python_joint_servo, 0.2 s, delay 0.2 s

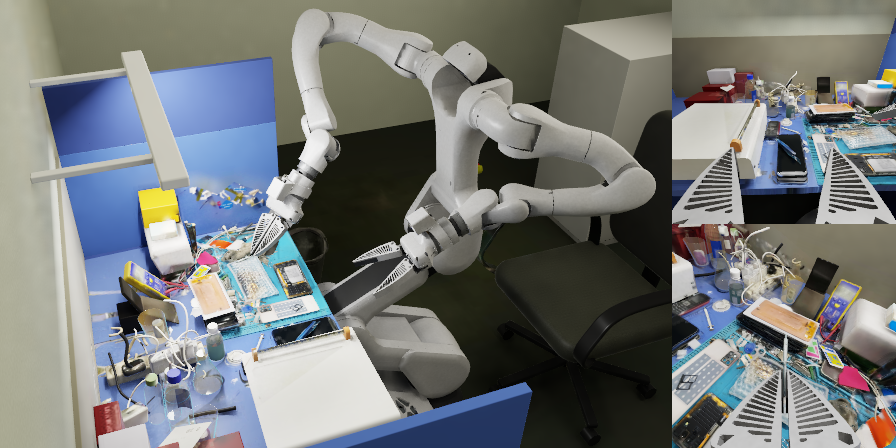R joints 31 -31 -142 -127 118 6 -46, 565 -18 102, 66 24 -71, 50 -85 17, 4. L joints 163 32 -19 -164 -34 16 27, 360 261 162, 92 0 -39, -1 -100 -1, 119. Camera 888 1482 1228, -28 -77 -56, -94 34 0
right.servo_j([0.539, -0.542, -2.487, -2.208, 2.068, 0.101, -0.802])
right.gripper.move(0.004)
left.servo_j([2.851, 0.564, -0.326, -2.868, -0.593, 0.279, 0.472])
left.gripper.move(0.119)

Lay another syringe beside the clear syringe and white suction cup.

right.servo_j([0.321, -0.352, -2.215, -1.803, 1.745, -0.186, -0.485])
right.gripper.move(0.000)
